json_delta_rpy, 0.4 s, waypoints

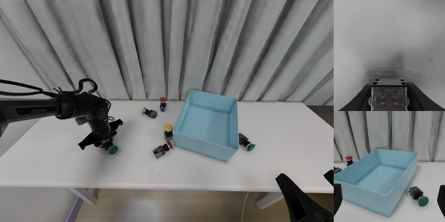R 186 -274 227, 99 11 -12, 10 -99 -9, 101. L 408 238 35, 11 17 -98, 76 -65 -3, 34. Camera 88 -8 486, 75 0 -66, -1 -100 0

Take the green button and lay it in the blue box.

{"right": {"position": {"x": 18.8, "y": 51.4, "z": 4.0}, "rotation": {"roll": 34.1, "pitch": 25.9, "yaw": 11.6}, "grip": 0.66}, "left": {"position": {"x": -59.0, "y": -106.5, "z": 72.2}, "rotation": {"roll": -29.6, "pitch": 7.0, "yaw": -4.7}, "grip": 0.00}}
